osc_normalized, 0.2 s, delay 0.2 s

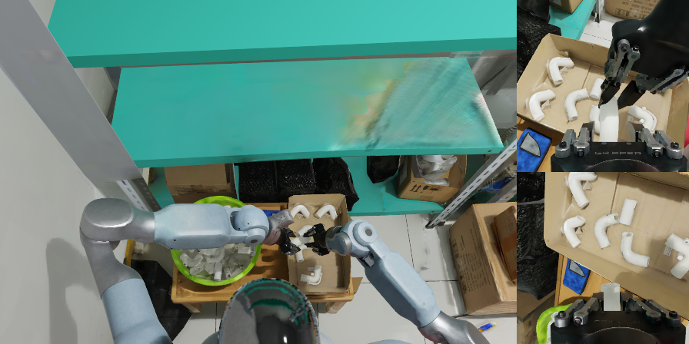R 427 -118 174, 32 38 -87, -88 -22 -42, 21. L 414 -91 177, 15 -46 -87, -95 -31 0, 45. Camera -42 3 1428, 50 2 -87, 1 -100 -2

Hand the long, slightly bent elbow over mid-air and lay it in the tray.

[-0.008, -0.154, -0.151, -0.003, 0.044, -0.064, 1.00, -0.025, 0.152, 0.154, -0.003, 0.002, 0.000, 0.12]
